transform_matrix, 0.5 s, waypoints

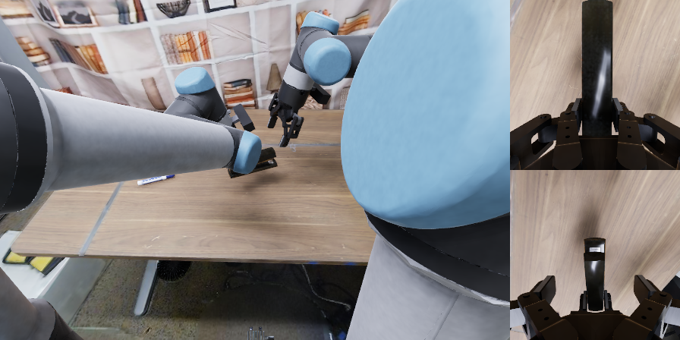R 578 -30 201, -10 29 -95, -94 -34 0, 85. L 537 77 126, 11 -28 -95, -93 -36 0, 31. Camera 28 17 633, 69 2 -73, 2 -100 -1
right matrix: 0.325 -0.940 -0.103 0.578 -0.895 -0.341 0.286 -0.030 -0.304 0.000 -0.953 0.201; gripper: 0.085
left matrix: 0.347 -0.931 0.113 0.537 -0.886 -0.365 -0.285 0.077 0.307 -0.002 -0.952 0.126; gripper: 0.031

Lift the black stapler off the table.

right matrix: 0.325 -0.940 -0.103 0.578 -0.895 -0.341 0.286 -0.030 -0.305 -0.001 -0.952 0.201
left matrix: 0.323 -0.940 0.106 0.545 -0.895 -0.340 -0.288 0.058 0.307 -0.002 -0.952 0.129; gripper: 0.000
